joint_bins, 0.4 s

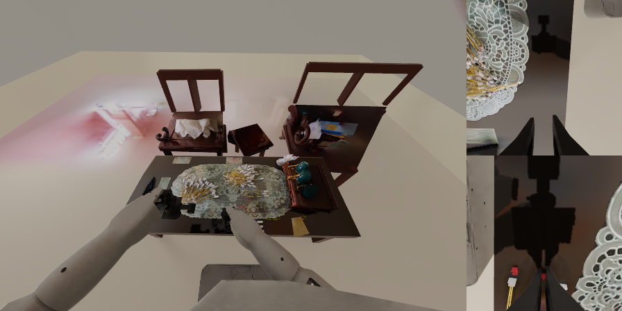R joints -5 -6 47 80 77 -35 77, 365 70 15, 1 -1 -100, 99 16 1, 4. L joints -8 53 -20 -111 -41 27 80, 377 337 174, -1 0 -100, -100 2 1, 17. Torso joints -415. Base. Camera 158 59 914, 63 0 -78, 1 -100 0

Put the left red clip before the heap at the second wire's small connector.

130 131 124 127 130 131 128 1 128 128 128 128 128 128 128 50 128 128 128 128
